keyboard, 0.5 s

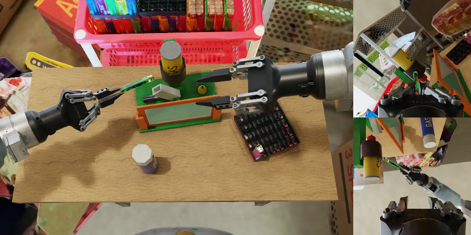R 22 527 237, -95 32 3, -7 -11 -99, 43. L -152 660 300, 86 17 48, 22 73 -65, 9. Camera 1364, -4 94 34, 100 4 0

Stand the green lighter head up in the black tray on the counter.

R> d5 f7 s29 k1 q6 j3 z2 L> d12 r16 s32 i19 e2 l7 x9
